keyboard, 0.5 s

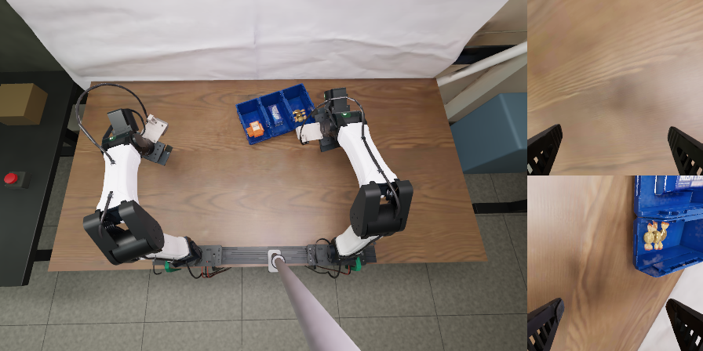R 200 765 404, -4 92 40, -27 -39 88, 93. L -391 761 337, -15 91 38, 90 29 -34, 93. Camera 913, -1 96 29, 100 1 0

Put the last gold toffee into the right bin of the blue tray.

esc
